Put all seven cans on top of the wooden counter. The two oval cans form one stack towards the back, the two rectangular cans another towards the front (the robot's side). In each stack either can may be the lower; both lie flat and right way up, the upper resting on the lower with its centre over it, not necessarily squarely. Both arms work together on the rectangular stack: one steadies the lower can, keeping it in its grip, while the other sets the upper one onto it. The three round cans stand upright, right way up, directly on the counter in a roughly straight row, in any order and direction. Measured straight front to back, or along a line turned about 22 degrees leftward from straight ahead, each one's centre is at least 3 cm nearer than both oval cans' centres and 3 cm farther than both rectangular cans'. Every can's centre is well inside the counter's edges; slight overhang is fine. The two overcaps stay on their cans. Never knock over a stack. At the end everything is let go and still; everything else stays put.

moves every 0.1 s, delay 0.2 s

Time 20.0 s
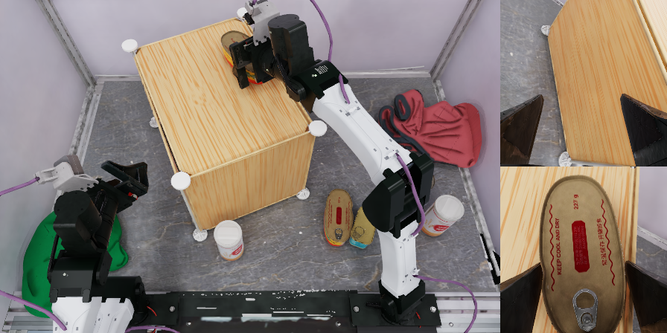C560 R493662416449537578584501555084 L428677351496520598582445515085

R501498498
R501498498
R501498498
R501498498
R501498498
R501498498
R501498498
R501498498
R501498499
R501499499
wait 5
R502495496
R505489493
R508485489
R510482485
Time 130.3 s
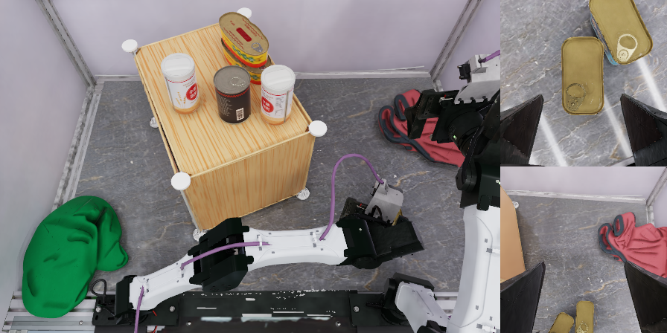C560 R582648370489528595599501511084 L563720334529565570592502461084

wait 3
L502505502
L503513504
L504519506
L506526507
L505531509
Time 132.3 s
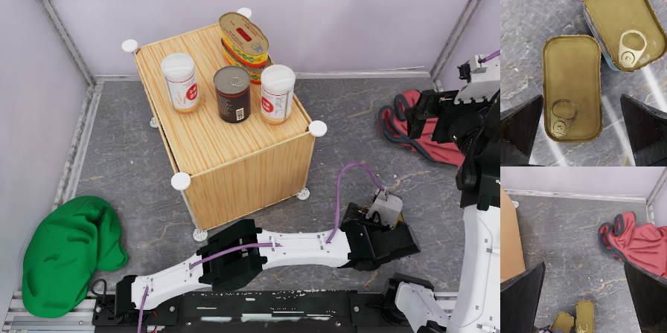C560 R582648370489528595599501511084 L567732336530565570591502459079

L497511508500499500481
L497511508499498500481
L497511508499498500481
L495505508
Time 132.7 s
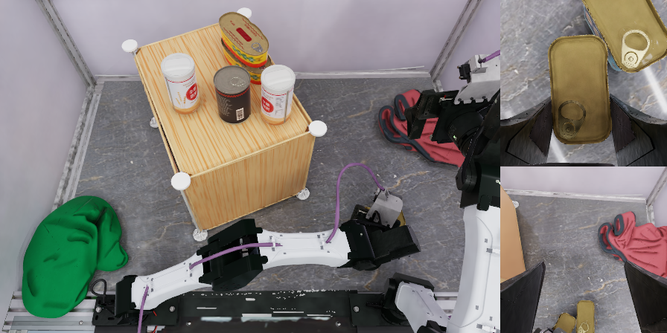C560 R582648370489528595599501511084 L567733336530565570591503458054

L493498508
L485499511499497501490
L477500513499497502490
L471500519499496502490
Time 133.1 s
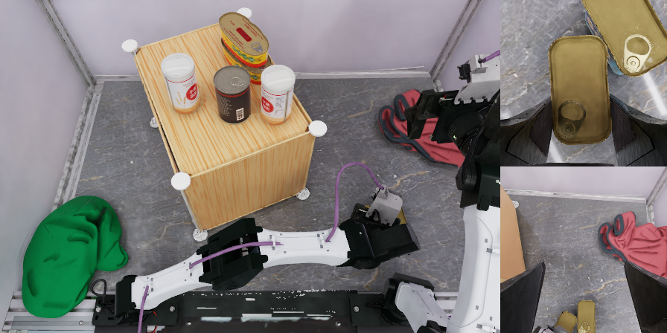C560 R582648370489528595599501511084 L567733338531564570591501459054

L467501525498495504490
L468499527498496505490
L470498525498497505490
L475503517499499505490
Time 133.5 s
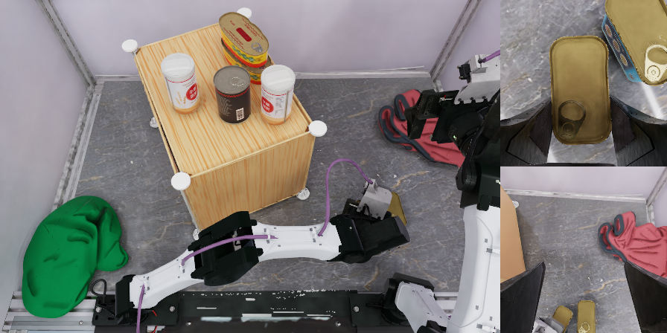C560 R582648370489528595599501511084 L563732342530563571592499462054

L479507510499500505490
L485510504499501505490
L487512500498501506490
L487512500498500507521
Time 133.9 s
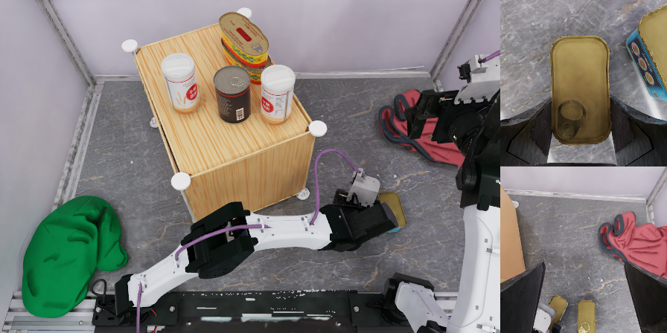C560 R582648370489528595599501511084 L559732348529563572593498464054

L486512500497500507521
L487511500498500506519
L491507500498500505500
L495503498499500503500
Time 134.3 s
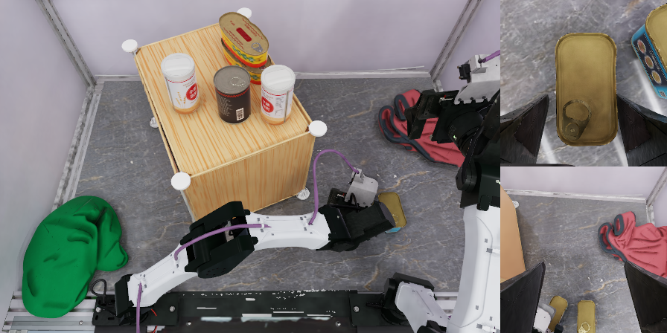C560 R582648370489528595599501511084 L557734349528564572593499464073

L496500497
L497500498
L496497495505500500500
L496495493510500498500
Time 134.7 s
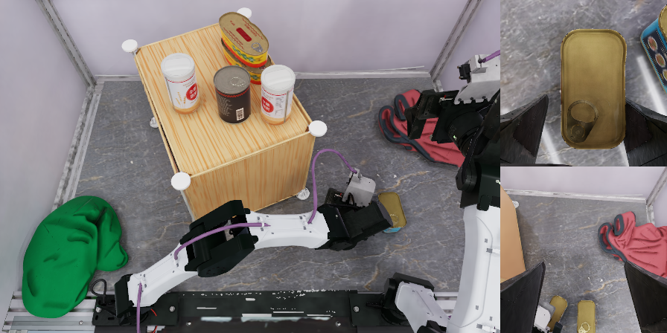C560 R582648370489528595599501511084 L556736349527565571593501464073

L495494491516500495500
L497487491522500492500
L497489490521500493500
L498491490520501494500
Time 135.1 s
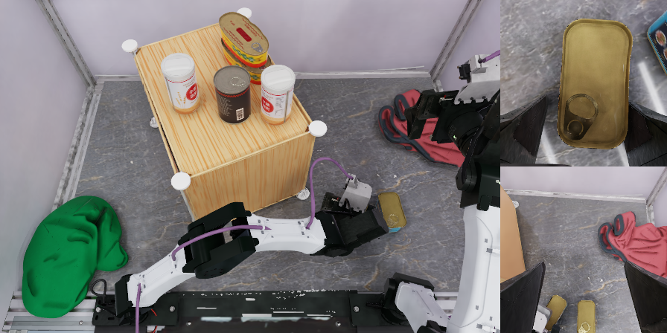C560 R582648370489528595599501511084 L554738348528559576594501465073

L499493491516501495500
L499495491513502496500
L499496491509502498500
L499497492507502499500
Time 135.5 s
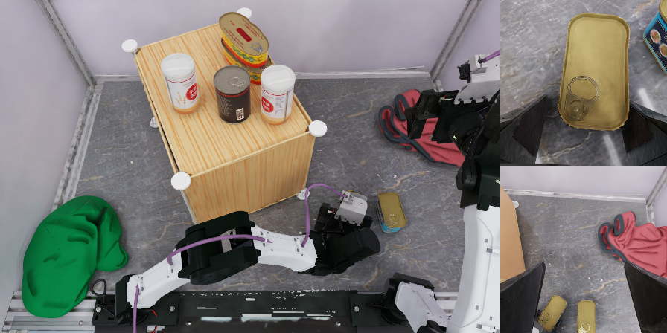C560 R582648370489528595599501511084 L553737347530542585594501466073

L500497492504501500462
L500497493503501500462
L499497494502501501472
L499498496502500500486
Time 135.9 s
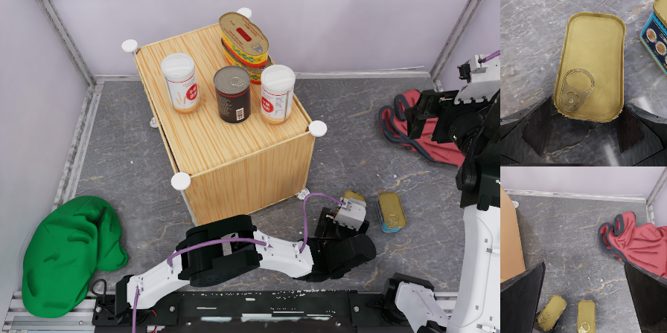C560 R582648370489528595599501511084 L553737346532537587594501465056

L499498496502500500486
L499498496502500500486
L499492496
L499486497
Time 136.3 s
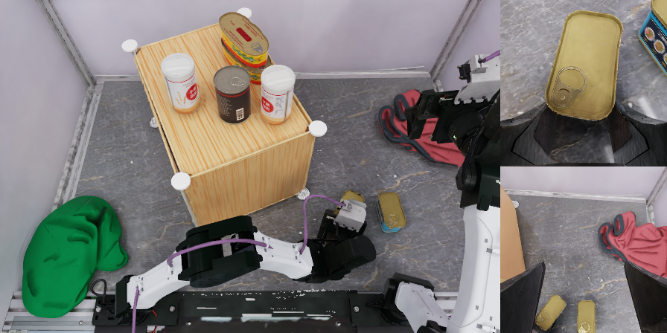C560 R582648370489528595599501511084 L553737345532536587594502465050

L500476497
L500467497
L499457497
L501448497
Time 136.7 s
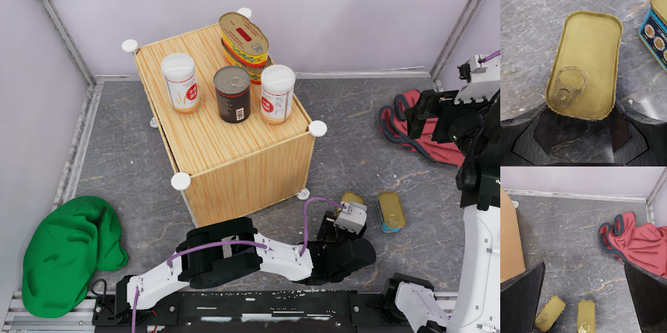C560 R582648370489528595599501511084 L552737344532536588594504465050

L505450500500500495490
L509452502501499491490
L512455503501499489490
L514457504501499488490
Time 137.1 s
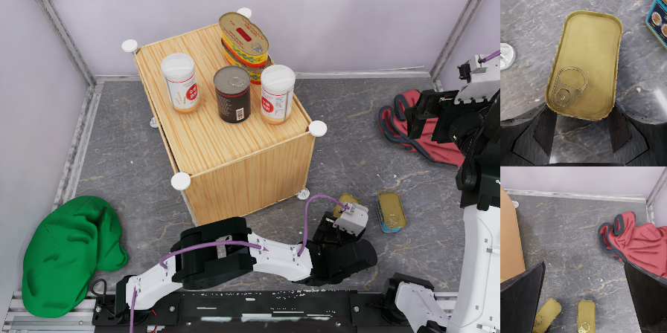C560 R582648370489528595599501511084 L549735342529540587592512464050

L515456504501499487490
L517455504502499486490
L517457504502499486490
L515464504501499487490
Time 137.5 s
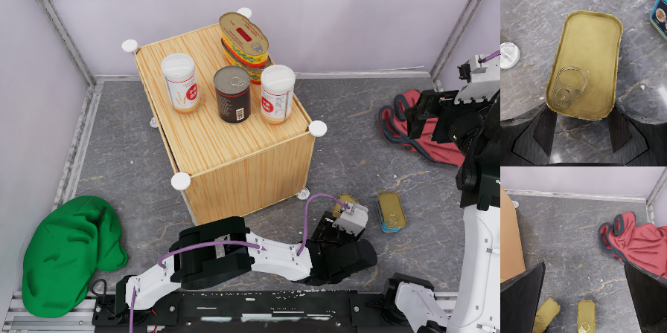C560 R582648370489528595599501511084 L548734342528541587592513464050

L510478503501499491490
L505494502500499496490
L501506501
L499510501
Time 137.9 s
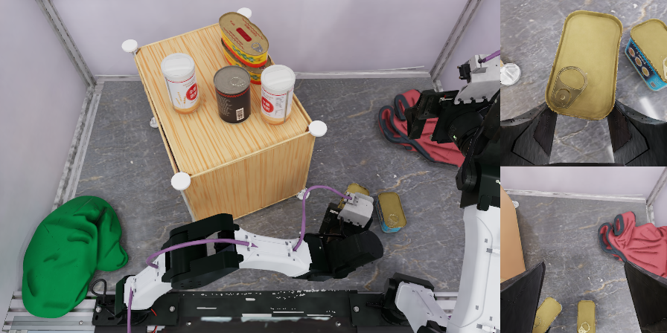C560 R582648370489528595599501511084 L553722343533535588593503464050

L498510501
L498510501
L498509501
L498509501
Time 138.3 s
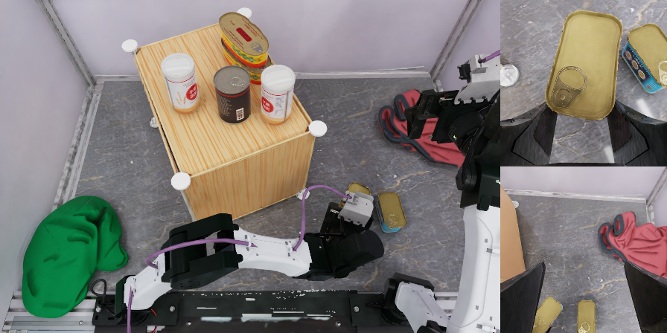C560 R582648370489528595599501511084 L553722343533535588593502464050

L498509501
L498509501
L498508501
L498506501
L499502500
hold
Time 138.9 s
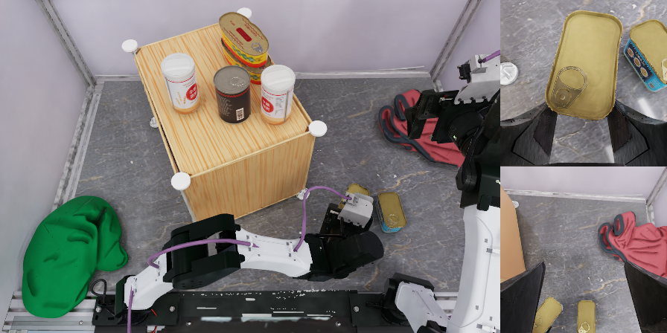C560 R582648370489528595599501511084 L553723343533536588593503464050

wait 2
R501512496497501500500 L497488500500502500490
R501524492494501499500 L494477500500503500490
R501538487490502499500 L488464499500507500490
R501553483486502499500 L482451497500511500490
R501558484484502499500 L479442496500513498490
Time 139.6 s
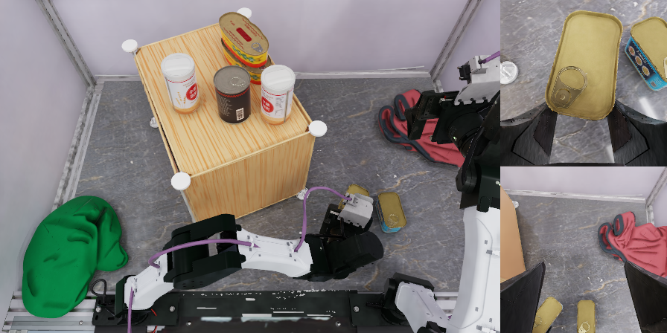C560 R582649369490528595599501511084 L553724343533536587593504464050

R502560484483501499500 L477437498501515497490
R501559484483501499500 L476441498501517497490
R500560482483501499500 L474450496500519499490
R500549485486501500500 L482463495500517499490
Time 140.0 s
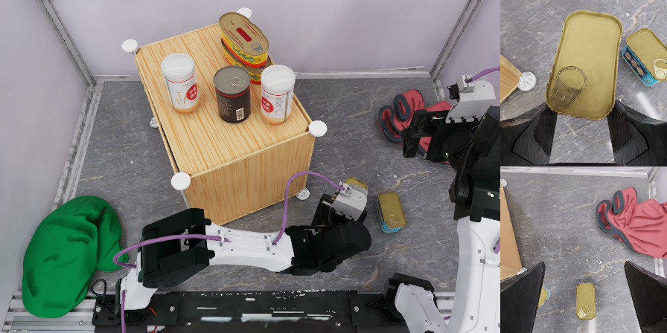C560 R583662364493539592600501507084 L547710342541536584589503455050

R499548484486500500500 L483463493500517499490
R498549484486500499500 L481464491500519500490
R498556481485500499500 L475463489500521501490
R498549483486500499500 L478467491500518500490
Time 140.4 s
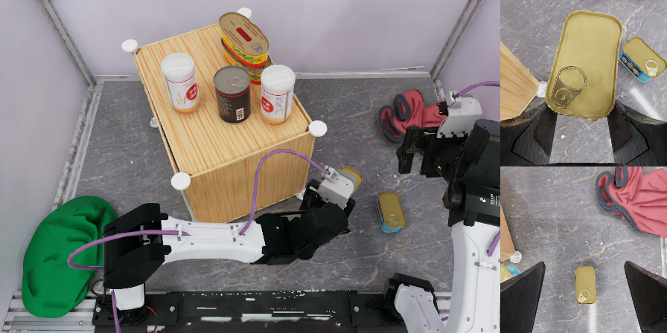C560 R584673360495549587600501505084 L540698342551536578583502445050

R498547482486500500500 L477464491500518499490
R499547481486500500500 L477466489500519499490
R498554477484500500500 L473469486500521501490
R497548479485499500500 L477475487500518501490
